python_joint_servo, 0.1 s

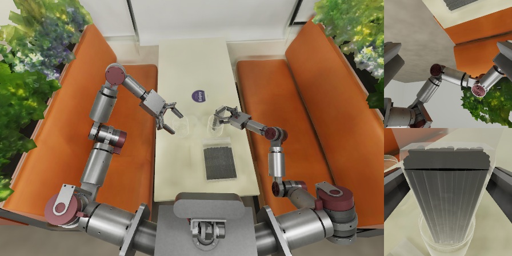R joints 136 -89 -73 -70 34 64 -42, 636 -107 234, 67 60 -43, 66 -75 0, 71. L joints -7 82 -63 -43 -89 110 -130, 421 112 410, -24 -66 -71, 94 -35 1, 81. Camera -129 32 1257, 54 2 -84, 2 -100 -1
right.servo_j([2.368, -1.560, -1.275, -1.223, 0.588, 1.114, -0.738])
right.gripper.move(0.071)
left.servo_j([-0.131, 1.423, -1.098, -0.751, -1.546, 1.915, -2.272])
left.gripper.move(0.081)

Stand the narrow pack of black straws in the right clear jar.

right.servo_j([2.358, -1.559, -1.276, -1.210, 0.597, 1.100, -0.751])
right.gripper.move(0.067)
left.gripper.move(0.083)
